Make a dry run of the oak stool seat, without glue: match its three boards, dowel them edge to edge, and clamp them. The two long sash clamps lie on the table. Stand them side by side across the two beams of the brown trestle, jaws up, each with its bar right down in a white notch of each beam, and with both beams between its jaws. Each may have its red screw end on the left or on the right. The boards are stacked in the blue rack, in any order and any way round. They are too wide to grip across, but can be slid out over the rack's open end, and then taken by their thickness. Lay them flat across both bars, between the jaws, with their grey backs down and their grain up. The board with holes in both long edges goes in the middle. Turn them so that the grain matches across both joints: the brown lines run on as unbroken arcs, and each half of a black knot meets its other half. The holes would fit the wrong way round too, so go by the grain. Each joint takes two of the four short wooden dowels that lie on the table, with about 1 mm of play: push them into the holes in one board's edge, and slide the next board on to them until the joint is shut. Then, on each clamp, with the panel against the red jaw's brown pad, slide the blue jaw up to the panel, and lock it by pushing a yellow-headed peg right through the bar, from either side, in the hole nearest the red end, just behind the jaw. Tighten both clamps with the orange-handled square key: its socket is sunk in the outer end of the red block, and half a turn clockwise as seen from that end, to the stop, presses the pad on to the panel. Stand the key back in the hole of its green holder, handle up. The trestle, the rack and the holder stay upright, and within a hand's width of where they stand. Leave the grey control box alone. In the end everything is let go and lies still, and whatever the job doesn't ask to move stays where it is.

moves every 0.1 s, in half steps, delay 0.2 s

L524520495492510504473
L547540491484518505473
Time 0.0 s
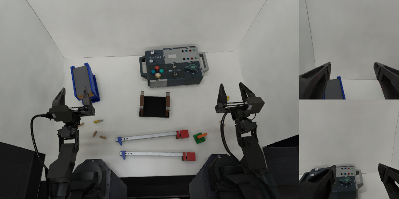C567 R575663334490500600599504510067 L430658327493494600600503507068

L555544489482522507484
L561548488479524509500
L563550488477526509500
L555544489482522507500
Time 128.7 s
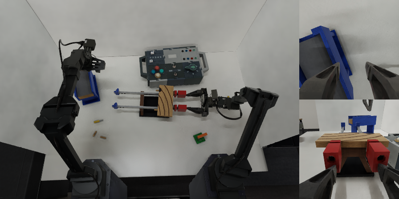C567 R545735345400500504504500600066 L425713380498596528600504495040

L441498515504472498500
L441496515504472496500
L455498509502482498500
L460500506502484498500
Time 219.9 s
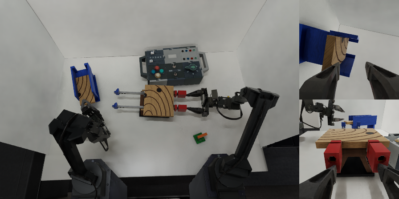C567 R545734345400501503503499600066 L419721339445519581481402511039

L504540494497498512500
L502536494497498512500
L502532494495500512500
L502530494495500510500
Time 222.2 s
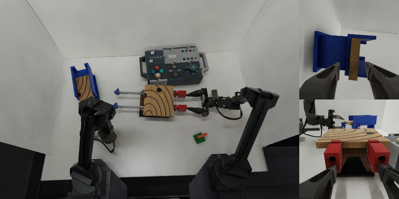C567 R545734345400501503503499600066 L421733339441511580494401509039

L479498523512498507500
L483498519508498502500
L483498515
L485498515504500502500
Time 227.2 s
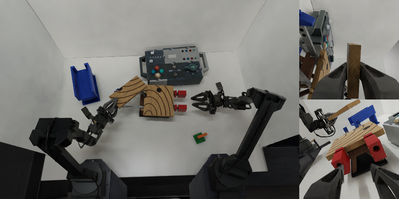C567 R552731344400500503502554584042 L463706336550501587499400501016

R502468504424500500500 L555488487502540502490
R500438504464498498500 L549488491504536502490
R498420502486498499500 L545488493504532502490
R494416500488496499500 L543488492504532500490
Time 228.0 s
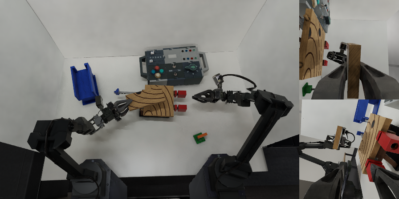C567 R551713343400501500501597524042 L481703331584500555499400501016

R479438491488498501500 L545494489502530500490
R463458482488498499500 L524496495502516500490
R453472475488498499500 L510498501502508500490
R451480475488498499500 L506498502
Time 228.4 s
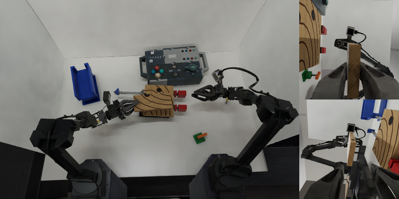C567 R547703341400500497500599515042 L487702329591500541500400501016

R457494479490498499500 L504498504
R467504486494500500500 L504496504
R475508488496500500500 L504496504
R481508491496502500500 L504498502
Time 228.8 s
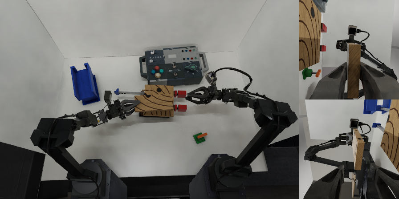C567 R538700335400500494500600506042 L488702329592501539500400501016

R484506495496502500500
R486506497
R486506497498500500500
R486506497
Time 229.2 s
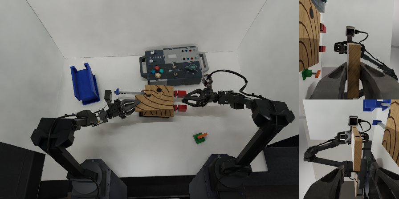C567 R534701333400500494500600502042 L488702330592500539500400500016

R488506497498502500500
R490508499
R496506502
R500504504
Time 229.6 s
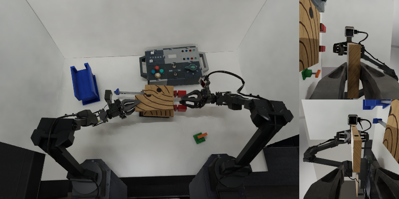C567 R532702332400500494500600501042 L488702330592500538500400500016

R502504504
R502504504
R502504504
R502502502
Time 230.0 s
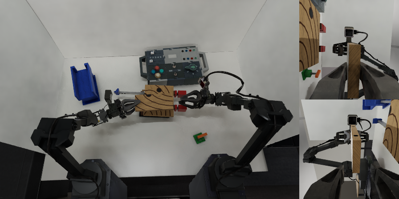C567 R532702332400500494500600501042 L488702330592500539500400500016

hold
R482502499
R464502498
R466502494
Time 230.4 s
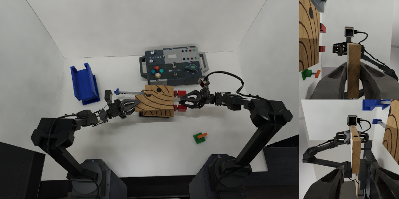C567 R531702332400500495500600501042 L488702330592500539500400500016

R464500492
R468500496498500500500
R468498496
R478498497
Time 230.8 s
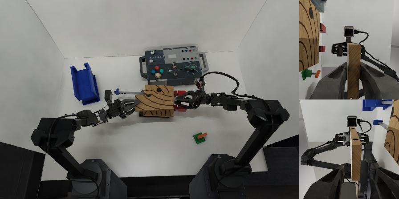C567 R526703332400500495500600501042 L488702330592500539500400500016

R482500497
R482498497
R480498495
R480500495
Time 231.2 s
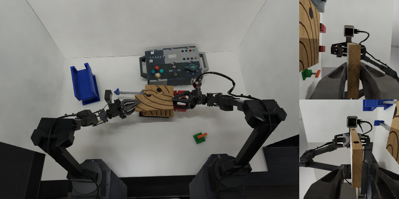C567 R522703332400500495500600501042 L488702330592500539500400500016

R480498497
R482498497
R488498497
R494498498
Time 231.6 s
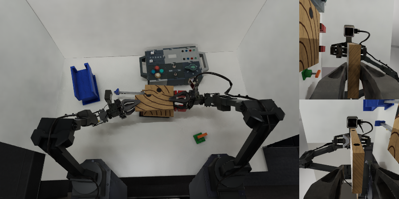C567 R519703331400500495500600501042 L488702330592500539500400500016

hold
hold
hold
R498498498500500500460
R498500498500498500460
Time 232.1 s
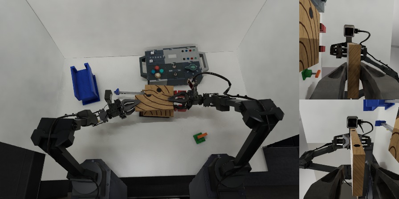C567 R518703331400500495500600500042 L488702330592500539500400500016

R500500500500500500473
R500500500500500500485
R500500500500500500485
R500500500500500500485
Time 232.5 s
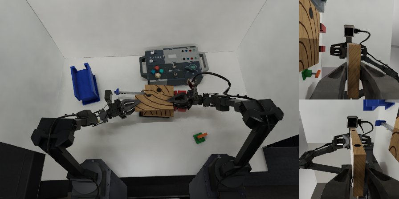C567 R518703331400500495500600500016 L488702330592500539500400500016

L500500500500500500525
L500500500500500500525
L500500500500500500520
hold
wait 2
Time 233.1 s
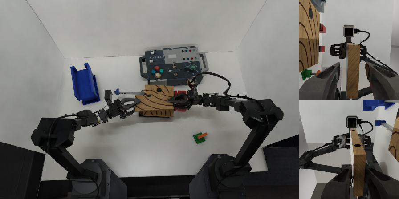C567 R518703331400500495500600500016 L488702330592500539500400500039

hold
L477500491
L459500484
L447500483
L463500486
L473502484
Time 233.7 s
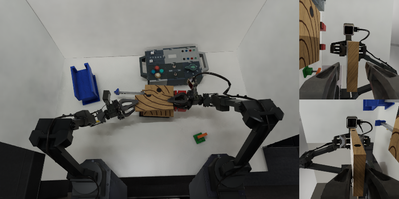C567 R518703331400500495500600500016 L484702328593500538500400500040

L475502482
L471502484
L473502486
L479502489
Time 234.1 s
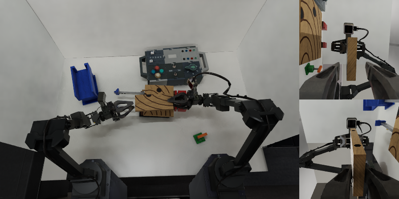C567 R518703331400500495500600500016 L480702326593500537500400500040

L481500489
L479502489
L479502489
L484500491
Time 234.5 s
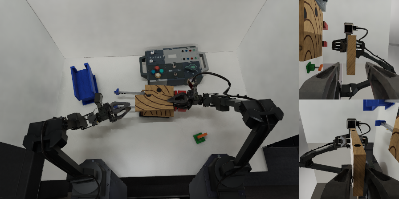C567 R518703331400500495500600500016 L477702325593500537500400499040

L492502492
L494502494
L494502496
L494502496
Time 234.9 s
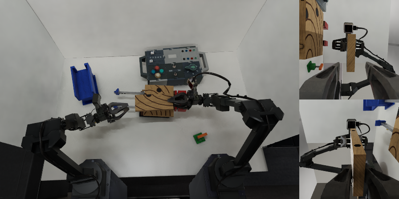C567 R518703331400500495500600500016 L475702324593500537500400499040

L496502496
L496500496
hold
hold
hold
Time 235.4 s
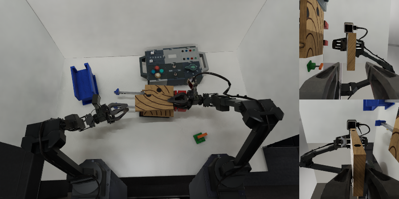C567 R518703331400500495500600500016 L475702324592500538500400500040

hold
hold
R498500500500516500490 L494496506516498507528
R494502502500532500490 L485492509529498512528
R490500501502540498490 L479490513539500516516
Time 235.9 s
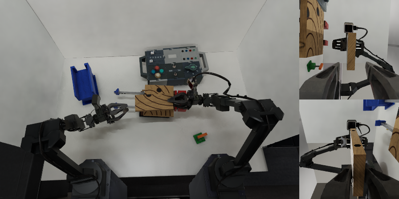C567 R518703331400500498500600499016 L474702324592500538501400497051

R488500503502544498490 L477490517541500516500
R486502503502544500490 L477488521543500519500
R484504503500544500490 L477486521543500519500
R480504503500544500490 L479484521543500519500
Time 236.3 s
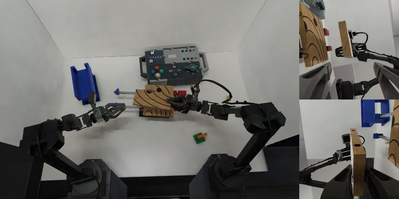C567 R516704331402500520500600499016 L471701325592500539510403477067

R478504501500546498490 L477486521543500517500
R476506501500546498490 L477486521543500517500
R474506500500544500490 L477486521543500519500
R470508500502544500490 L477486519543500519500
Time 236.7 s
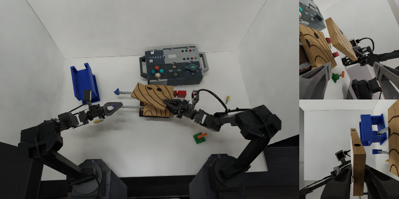C567 R512705332411501546500600499016 L468699327592500539520414453067

R470512500500546500490 L477486521543500519500
R464518496498546498490 L477486521543500517500
R462520498498544498490 L477484521543500517500
R456518501500544500490 L477484521543500519500
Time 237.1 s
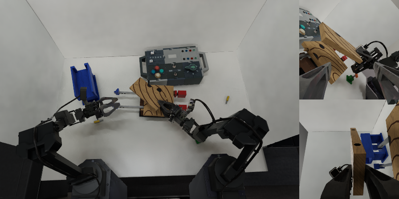C567 R507706332427500569500600500016 L464697330592500539528432432067

R454520501500546500490 L477486521543500519500
R450520501500546500490 L475486521543500519500
R446520499500544500490 L475484521543500517500
R440520498500544500490 L475486521543500517500
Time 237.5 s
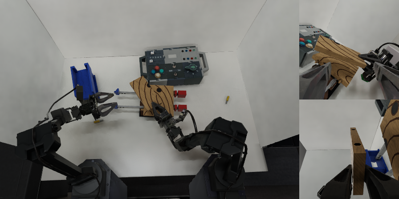C567 R499709332449501586501600500016 L460696332592500538534455417067

R436520496498544502490 L477486521541500516500
R432520494500544502490 L477486521541498518500
R432520496500542502490 L477488521539498518500
R452512497500528502490 L481490517527498512500
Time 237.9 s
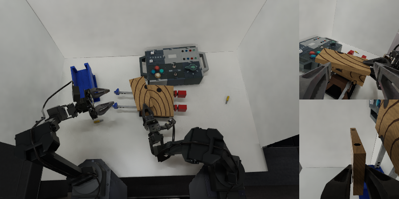C567 R488714331478501598501600499016 L456693335592500538538486408067

R460512500500522502490 L485490515525500510500
R460516500502520502490 L485490515525500510500
R460516500502518502490 L483490515525500512500
R468508498502510500490 L485494513516500507500
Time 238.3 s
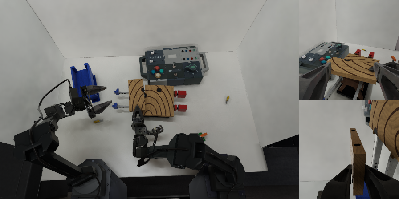C567 R481718331496502600501600498016 L454692336592500538538505408067

R476508499 L491496512508500504500
R482508501502502502490 L495498510
R484510501 L495498510
R484508501 L498498508
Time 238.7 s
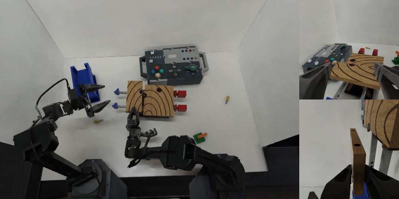C567 R478721330502502600501600498016 L453691337593500538538513408067

R484508499504498500490 L498498508
R482506499504500502490 L498498506
R484506501 L498500504
R484500501 L500500504
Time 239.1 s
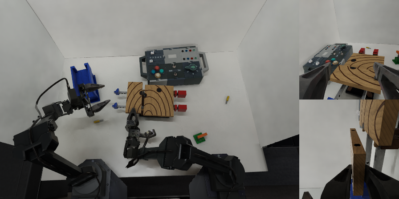C567 R477724330504502600501600498016 L452691337593500538538514408067

R486496501
R488490501
R488490501
R488490501
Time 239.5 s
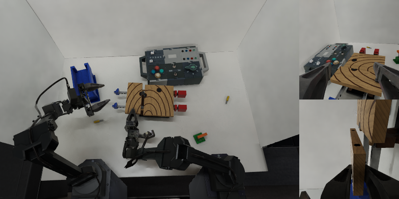C567 R477726330505502600501600498016 L452691338592500538538514408067

R488490501
R490492499
R494494500
R496496500
R498496500
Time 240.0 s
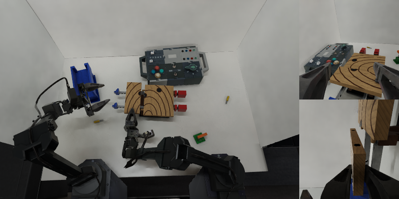C567 R476725330504501600501600499016 L452691338592500538538514408067

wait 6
R500508502
R498518502
R498524500
R500526500
R500526500
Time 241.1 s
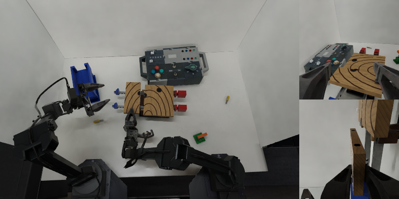C567 R475726330503501600499600499016 L452691338592500538538514408067

R500524500
R502526500
R502524500
R502518500
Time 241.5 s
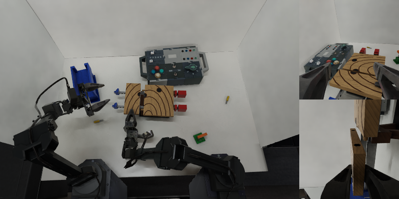C567 R475728330503501600499600499016 L452691338592500538538514408067

R502512502
R502510502
R502510502
R502508502
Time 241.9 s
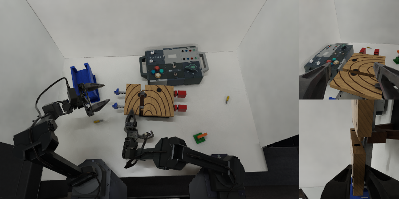C567 R475730330503500600500600500016 L452691338592500538538514408067

R502504502
hold
hold
hold
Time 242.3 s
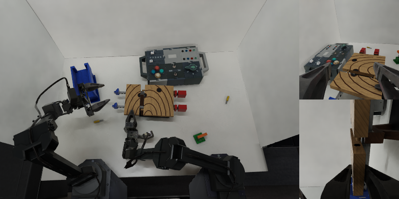C567 R475731330503501600500600499016 L452691338592500538538514408067

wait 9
R500500498498500500521
R500500498498500500521
R500500498498500500516
hold
hold
hold
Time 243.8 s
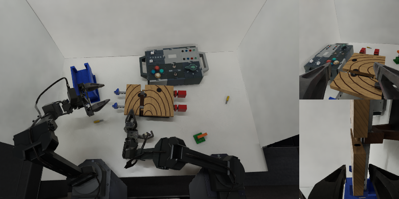C567 R475731330503501600500600499035 L452691338592500538538514408067

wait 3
R500490474490500499500 L500508504504486508500
R501484448480500501500 L498516508509474517500
R496458440480498501500 L498522508511468523500
R493440442486494497500 L498524508510466527500
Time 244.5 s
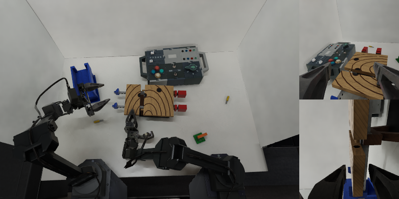C567 R476730328505507600500600493035 L452692339589503545544518412067

R496454466492496498500 L500516504505478516500
R501462484502492494531 L504518504505480518500
R504460492511486487531 L504522504507478524500
R504462496519478481518 L504526506508476533500
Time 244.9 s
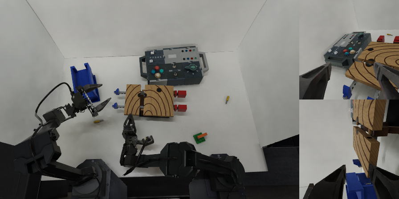C567 R475722321502512599501599487042 L450695341580511558554529421067

R504466496525474477500 L502528506508476535500
R508472498527472476500 L502530506506478536500
R512470503529470476500 L502530506504478536500
R516464507530472474500 L502530504504480538500
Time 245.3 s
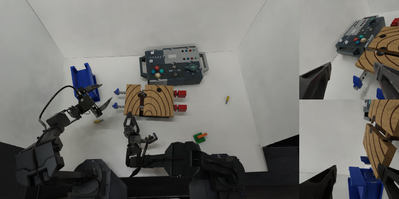C567 R476715320488500599515599502066 L450699343566523572557547433067

R519462509530472474500 L502532504502482538500
R523458509530472474500 L500532504500486540500
R524454507528472474500 L500532504498486540500
R527450510528472474500 L500532504494488542500
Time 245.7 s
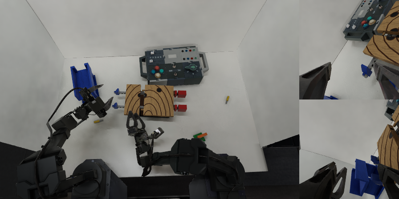C567 R478709322472488595527594520066 L449702345552534579551562440067

R529450510528472474500 L502532502492490542500
R539458512527472476500 L500532502490492541500
R549468513527472476500 L498528506488492541500
R563486518528472474500 L498524508486494539500
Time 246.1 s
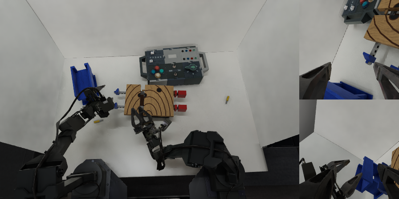C567 R484699324451477584536583543066 L449708346533549581534573441067

R571496520528472474500 L499520510484494539500
R551504515517482483500 L500510508488496525500
R551508513515482483500 L502512508485498521500
R556510509517476481500 L499512510481498525500
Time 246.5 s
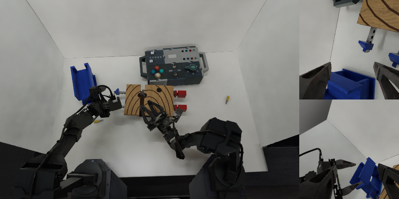C567 R494695328438473573539570559066 L448711347519560577520575437067

R555510515513482483500 L502510508483500523500
R563512520513484483500 L502506508487500519500
R534510502509486488500 L502506506485500509500
R549512511509486488500 L502508506479498511500
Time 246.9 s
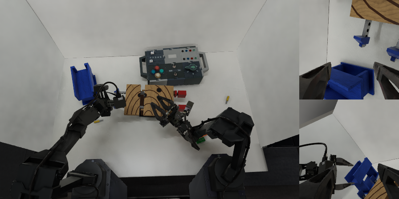C567 R503695331427472563539559571066 L448713347508569572510571430067

R540512506509486488500 L504508504479496509500
R561512520511486485500 L506508504477498511500
R567512520513482483500 L506508504475500515500
R567512518511482485500 L504506506475500515500
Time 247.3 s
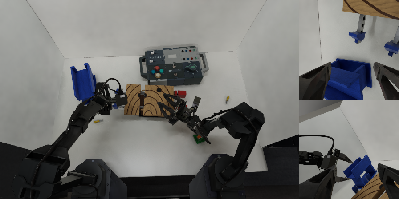C567 R511695333420473554536550579066 L447715348502578563505563422067

R569510522511482485500 L506506506475502511500
R567508522513480485500 L504506504473502508500
R573512524515482485500 L504504504471502508500
R573526526515482483500 L504504504470502506500
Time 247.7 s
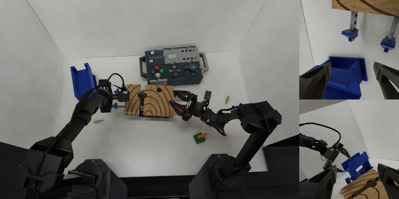C567 R525695337412477541531537587066 L447716348495588548500548412067

R569540524515480483500 L504502504470502504500
R559546521511482485500 L502502504472502502500
R545560517509482486500 L502500504474502498500
R535576512509482486500 L498498504472502496500
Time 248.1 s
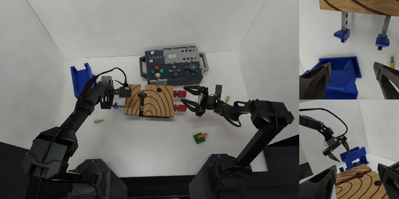C567 R537699341406483529525523594066 L448718348493595531497530405067

R531586510509482488500 L496500504472500496500
R522562507504488492500 L496498504482500497500
R520562507504490494500 L498500504484500495500
R520574507506490492500 L500502506484502495500
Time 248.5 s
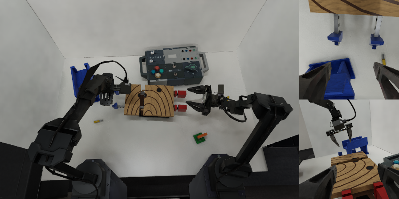C567 R542708342402488519517514598066 L448718347495599516496516401067

R523584509507488490500 L498504504482502495500
R520568507502492492500 L498502504486502495500
R518560505500492494500 L500506504490500497500
R514554505500494494500 L500510504
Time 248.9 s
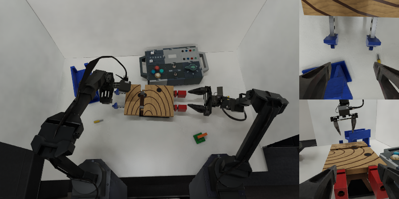C567 R546720344401494510510505599066 L448720347499600505495505400067

R514552505500494494500 L500512506498500498500
R512544505500496496500 L500510506
R510538503500496498500 L498508506498502498500
R508532502 L498506504
